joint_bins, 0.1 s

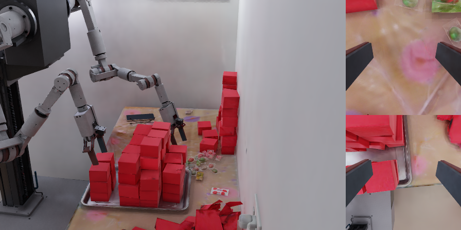R joints 113 -72 -81 -117 21 127 2, 389 -407 208, 25 1 -97, -3 -100 -2, 78. L joints -109 -104 134 -74 7 76 -29, 600 47 46, 37 -14 -92, -30 -95 3, 77. Camera 886 -1699 990, -17 90 -41, 98 18 0

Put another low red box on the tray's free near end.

128 128 128 128 128 128 128 255 114 128 119 144 127 130 111 254
